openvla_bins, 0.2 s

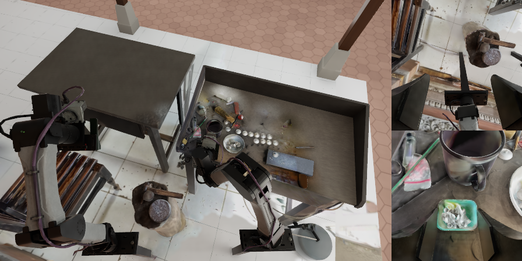R 62 74 1091, 15 -66 73, 99 13 -9, 52. L -378 52 754, 0 5 100, 100 -1 0, 87. Camera 987, 0 -52 -85

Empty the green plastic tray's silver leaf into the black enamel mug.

131 133 125 122 132 127 32 128 128 128 128 128 128 255
